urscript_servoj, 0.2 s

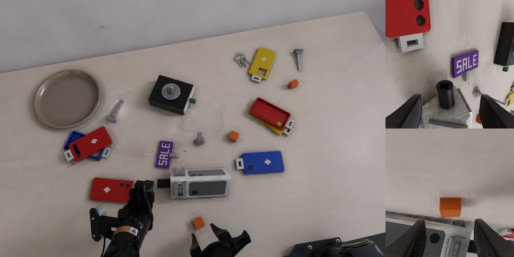R joints 84 105 -39 -67 43 -46, 129 -19 47, 63 15 -76, -24 97 0, 44. L joints -57 90 -24 -65 -24 -53, 244 97 86, 66 -27 -70, 65 -26 71, 55. Camera 116 11 764, 37 -8 -92, -21 -98 0
servoj([1.4667, 1.8267, -0.6893, -1.1611, 0.7579, -0.8030]) # right
rq_move(143) # right
servoj([-0.9961, 1.5692, -0.4182, -1.1431, -0.4217, -0.9331]) # left
rq_move(114) # left

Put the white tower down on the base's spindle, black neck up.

rq_move(140) # right
servoj([-1.0478, 1.6398, -0.4598, -1.1866, -0.4593, -1.0021]) # left
rq_move(118) # left
